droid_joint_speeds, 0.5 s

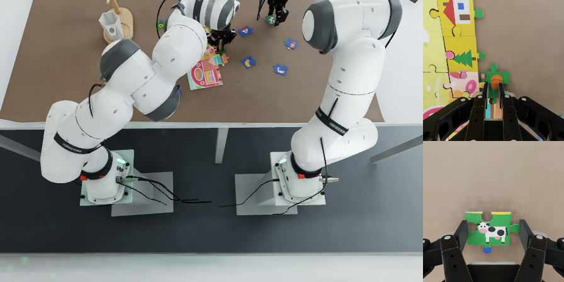R joints 11 28 -7 -97 4 125 74, 666 -331 29, 0 0 -100, -94 -34 0, 64. L joints 91 -50 -123 -86 -44 113 -33, 512 -79 16, 0 -1 -100, 21 -98 1, 20. Camera -250 -27 913, 33 -1 -94, 0 -100 1

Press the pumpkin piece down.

[0.00, 0.00, 0.00, 0.00, 0.00, 0.00, 0.00, 0.36, -0.02, 0.04, 0.04, 0.03, 0.03, -0.06, -0.02, 0.78]
